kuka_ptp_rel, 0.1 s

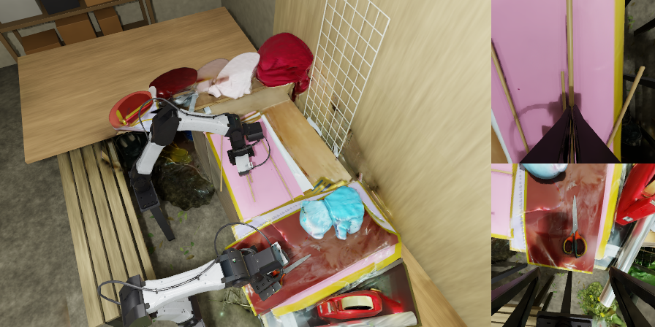R joints -6 69 62 -60 -5 -11, 272 -293 187, 41 5 -91, 11 -99 0, 98. L joints -13 121 97 -59 11 88, 414 154 75, 7 -21 -98, -98 19 -11, 5. Camera 107 -501 1195, 24 50 -83, 90 -43 0

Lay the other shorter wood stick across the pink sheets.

R: GRIP(98.2)
L: PTP_REL {A1 -0.03, A2 0.15, A3 0.07, A4 -0.08, A5 0.00, A6 -0.03}
L: GRIP(0.0)
